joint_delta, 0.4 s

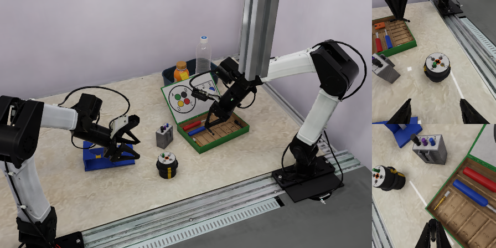R joints 32 79 48 -31 -27 -7, 230 -167 100, 12 60 -79, 74 -58 -34, 10. L joints -36 93 51 -20 52 56, 197 90 109, -23 -81 -54, -96 27 0, 60. Camera -643 245 909, 72 -27 -64, -36 -93 -1

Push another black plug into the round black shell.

R549477420758370464490
